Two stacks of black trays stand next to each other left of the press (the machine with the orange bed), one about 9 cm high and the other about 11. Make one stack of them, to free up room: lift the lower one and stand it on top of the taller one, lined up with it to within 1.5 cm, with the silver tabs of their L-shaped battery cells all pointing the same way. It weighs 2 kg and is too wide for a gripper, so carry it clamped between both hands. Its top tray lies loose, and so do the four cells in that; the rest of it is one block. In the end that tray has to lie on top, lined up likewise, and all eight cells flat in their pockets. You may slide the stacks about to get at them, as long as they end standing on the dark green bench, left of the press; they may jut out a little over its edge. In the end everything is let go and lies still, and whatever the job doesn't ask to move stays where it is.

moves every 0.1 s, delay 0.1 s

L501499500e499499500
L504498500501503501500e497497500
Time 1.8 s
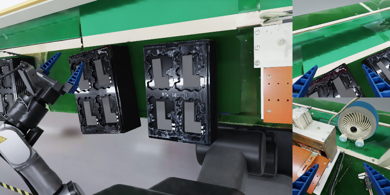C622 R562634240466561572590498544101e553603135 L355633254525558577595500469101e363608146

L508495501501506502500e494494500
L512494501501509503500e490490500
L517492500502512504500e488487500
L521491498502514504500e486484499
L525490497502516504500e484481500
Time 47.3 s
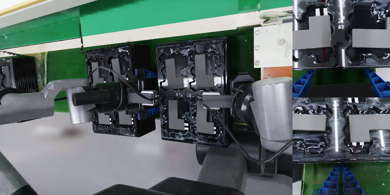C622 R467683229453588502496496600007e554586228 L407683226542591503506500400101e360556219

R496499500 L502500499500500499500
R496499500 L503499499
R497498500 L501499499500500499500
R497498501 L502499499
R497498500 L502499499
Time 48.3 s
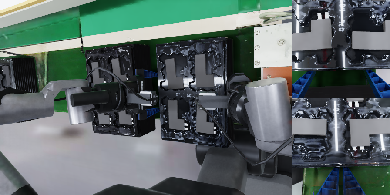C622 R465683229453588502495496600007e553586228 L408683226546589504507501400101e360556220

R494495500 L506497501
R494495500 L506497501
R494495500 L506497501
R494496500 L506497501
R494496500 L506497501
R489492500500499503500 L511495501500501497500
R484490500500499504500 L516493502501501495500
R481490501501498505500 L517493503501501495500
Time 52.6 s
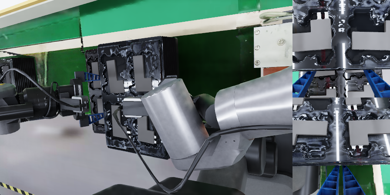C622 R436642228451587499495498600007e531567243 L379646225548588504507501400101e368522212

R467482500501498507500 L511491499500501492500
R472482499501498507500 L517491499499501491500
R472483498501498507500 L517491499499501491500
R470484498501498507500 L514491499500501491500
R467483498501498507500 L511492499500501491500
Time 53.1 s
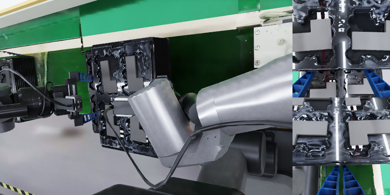C622 R430642228450587499495498600007e525568244 L373646225548587504507501400101e366524211

R467482498500498507500 L511492499500501492500
R467482498500498507500 L510492500500501492500
R472483498501498507500 L515491500500501491500
R472483498501498507500 L515492500500501492500
R470483498501498507500 L513492500500501492500
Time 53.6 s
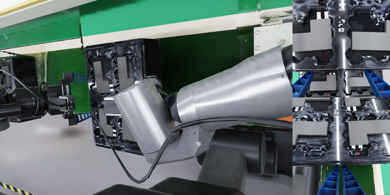C622 R425641227450587499495498600007e520568244 L367646225549587505507501400101e364526211

R468483498500498507500 L510492500500501492500
R468483497500498507500 L510492500500501491500
R468483498500498508500 L510493501500501491500
R473483497500498507500 L514493501500501492500
R473483498500498507500e488495500 L515493502500501492500
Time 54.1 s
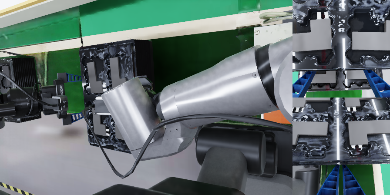C622 R418641227449586498494499600007e513569244 L360646224550587505508501400101e361530210

R471483498500498507500 L512493502500501492500
R469484497501498507500 L510493503501501492500
R470486497500499506500 L510493503501501492500
R470486497500498506500 L510493503501501492500
R474485497500498506500 L515493504501501492500
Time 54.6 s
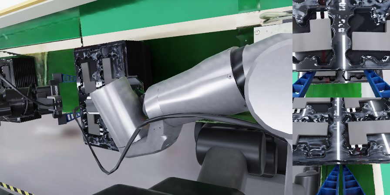C622 R411641227449586497494499600007e508568244 L354646224550586505508501400101e358533209

R474484497500499507500 L514494504500501492500
R471484496500499507500 L511493504500501492500
R469483496500498507500 L508494504501501493500
R469483496499498507500 L508494504501501493500
R469484496499499507500 L508494504501501492500
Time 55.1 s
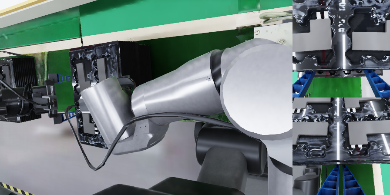C622 R406640227449586497494499600007e503568243 L348647223550586505509501400101e356536208

R473484496500499507500 L512494504501501492500
R473484495500499506500 L512495504501501493500
R471486496499498506500 L510496505501501493500
R470487496499498506500 L508496505501501493500
R470487496499499507500e485494496 L508496505501501493500
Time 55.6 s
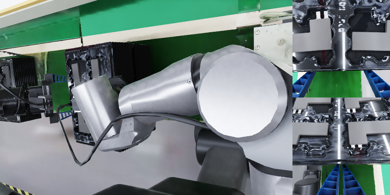C622 R399641227449586496493500600007e497569241 L342648223550586505508501400101e353541207

R475485495500499507500e489492498 L513496505501501493500
R478491496500499506500 L516500505501501492500
R478496496500498505500 L515503506501501492500
R478496496500498506500 L515503505501500492500
R481495495499499506500 L519502505501501492500e496508497
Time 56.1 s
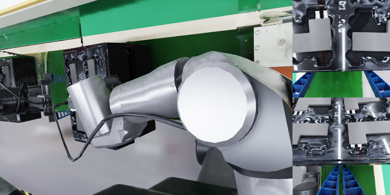C622 R395642226448585496493500600007e493568240 L338651223550586505509501400101e352546207

R484495495499499505500 L521502507501501492500
R487495496500499505500 L519502506501501494500
R489496497500499505500 L516501505500501495500
R492498498500499503500e498495500 L513500504500501496500
R495498500500500502500e498493500 L510500503501500497500
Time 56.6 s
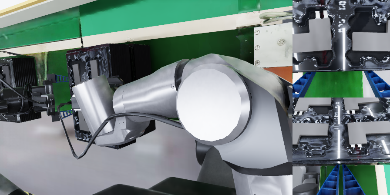C622 R394646226448585496493501600007e492570240 L337654222550586505509500400101e350549206

R497499501500500501500 L508500502501500498500
R499500501500500501500 L506502501
R499501501500500500500 L503502500500500500500
R497501501 L502501500
R498499501 L498500500
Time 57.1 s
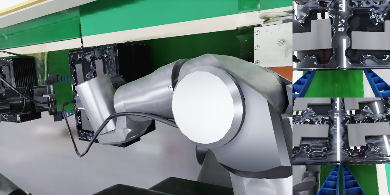C622 R396648226450587496494501600007e491569240 L338655223551586505509501400101e350549206

R499497501 L496501499499500501500
R500498501 L495502499e497499495
R500499501500500501500 L496502500500500502500e497499495
R500500501 L496502501
R501501501 L498502500
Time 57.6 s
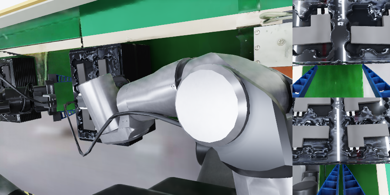C622 R397648226450586496493501600007e492569240 L337656222549587505509500400101e350549205

R501501501 L498503499
R507497502e504492502 L495499500500500503500
R512492502e509488504 L490494500500500505500
R511495504 L493494500500500503500
R504501502 L498499500
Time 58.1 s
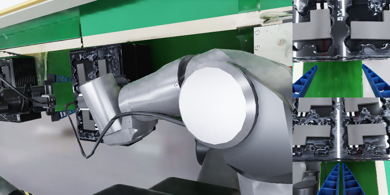C622 R399646226448586496493501600007e494567241 L334655222546589504508501400101e350548205

R501504501 L501503500
R501504502 L501504500
R500500500 L500500500
R500500500 L500500500
hold
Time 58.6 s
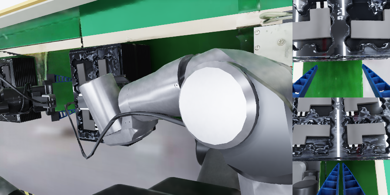C622 R399646226449586496493501600007e495566241 L334655222546589504508501400101e350548205

R501501502
R501501501
R502501501
R502501501
R502501502
R502502502
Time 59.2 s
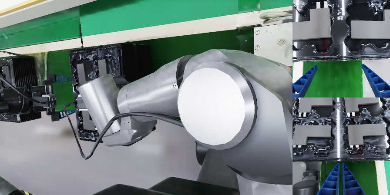C622 R399646226449586496493501600007e494566241 L334655222545589504508501400101e350548205

R502502502
R502501502
R502501502
R502502502
R502502502
R502502502
R502501502
R502501502
R501501502
R501501502
R502501501
R502501501
R501501501
R501501502
R502501501
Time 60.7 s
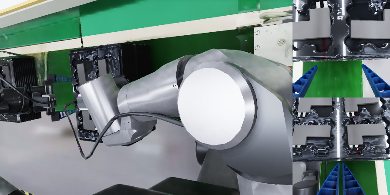C622 R399646226449586496493501600007e494566241 L334655222545589504508501400101e350548205

R502501501
R501501501
R501501502
R501501501
R502501501
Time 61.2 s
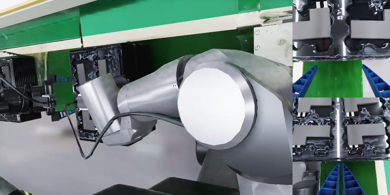C622 R399646226449586496493501600007e495567241 L334655222545589504508501400101e350548205

R502501501
R501505501500500501500
R501509501
R503512501500500501500
R502512501
R503512500500501501500
R502512500
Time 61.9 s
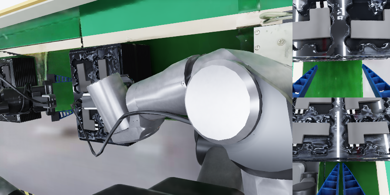C622 R398650227446584496493500600007e495569241 L334655222545589504508501400101e350548205

R502512499499500501500
R501509501
R501509501
R500510501
R500512499
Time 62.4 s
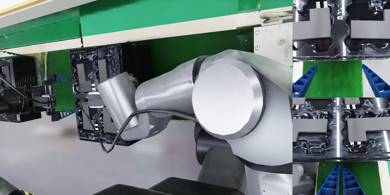C622 R398654227445583496493500600007e496573241 L334655222545589504508501400101e350548205

R500512500
R499511500
R500508500
R499502500
R497498500
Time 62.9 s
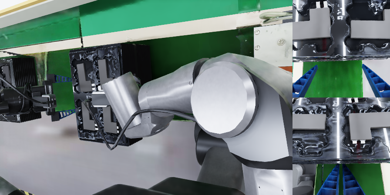C622 R397658226445583496493500600007e495575240 L334655222545589504508501400101e350548205

R495495500
R494494501
R493493501
R490491500
R488489500
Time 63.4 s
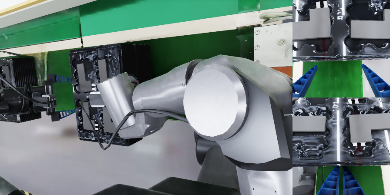C622 R397657226447585496493501600007e493574239 L334655222545589504508501400101e350548205

R486487500
R487486499
R487487498
R489489498
R490491498
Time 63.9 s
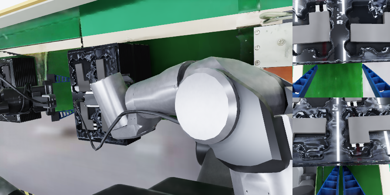C622 R395655227447585496494500600007e491573239 L334655222545589504508501400101e350548205

R492492499
R492492499
R492492499
R492492499
R492492499
R492492499
R497496499500500502540 L499497499
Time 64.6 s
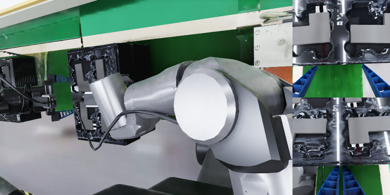C622 R394655227447585496493500600007e491573239 L334655222545589504508501400101e350548205

R502500500500500502540 L497495499
R506504497499499501540 L496494498
R507506497499499500540 L497496498
R512496501500500499540 L495487499500499501500
R516486502500500498532 L493477499
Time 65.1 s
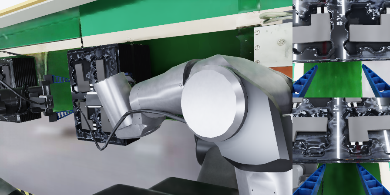C622 R396655226446584496492500600077e493572240 L333653222545589504508501400101e350546204

R517469503500500498517 L492467500500500502500
R517456503501501499506 L492461500
R515452504 L494460501500500502500
R515454503 L494463500500500503500
R511466503 L497473501
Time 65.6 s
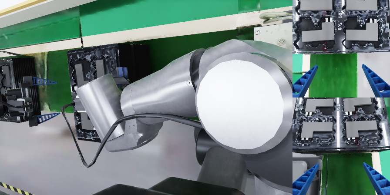C622 R405635227447585496493501600101e501561243 L329634221541591504509500400101e352535201

R506478503 L499482501
R504491501 L500492499
R502497502 L500498499
R502501501
hold
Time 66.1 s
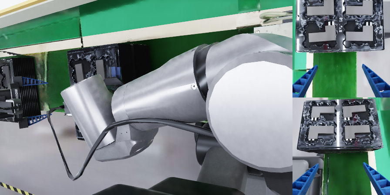C622 R406629227447585496493500600101e504556244 L328629221541591504509501400101e354531200

hold
hold
hold
hold
hold
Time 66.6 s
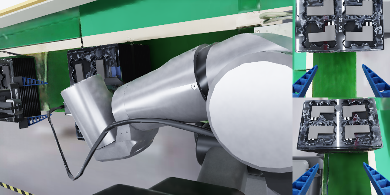C622 R407629227447585497493500600101e504556244 L329629221541591504509501400101e354531200

hold
hold
hold
hold
hold
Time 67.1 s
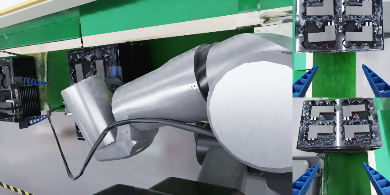C622 R407629228447585497493500600101e504556244 L329629221541591504509501400101e354531200

done
